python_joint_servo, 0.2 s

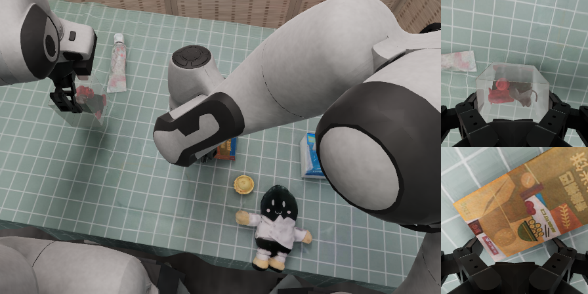R joints 23 30 23 -127 -5 151 28, 347 156 13, -15 6 -99, -42 -91 0, 85. L joints 3 -10 19 -151 5 141 54, 386 406 157, -1 -1 -100, -99 -16 1, 78. Camera 28 23 827, 38 6 -92, 16 -99 0
right.servo_j([0.406, 0.517, 0.393, -2.217, -0.087, 2.638, 0.488])
right.gripper.move(0.085)
left.servo_j([0.049, -0.176, 0.339, -2.643, 0.088, 2.467, 0.943])
left.gripper.move(0.078)

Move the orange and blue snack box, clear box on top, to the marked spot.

right.servo_j([0.324, 0.493, 0.409, -2.244, -0.066, 2.626, 0.397])
left.gripper.move(0.038)
